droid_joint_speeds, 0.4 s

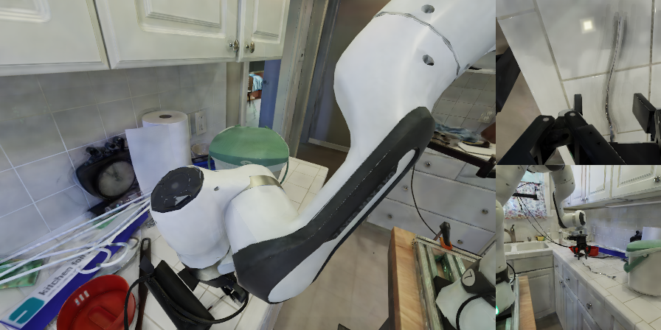R joints 17 31 14 -112 -25 129 151, 508 255 48, -5 -25 -97, 98 -19 0, 50. Camera 363 481 532, 40 -77 -51, -87 -49 7

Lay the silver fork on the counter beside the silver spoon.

[0.01, 0.02, -0.01, 0.02, 0.01, 0.00, 0.00, 0.41]
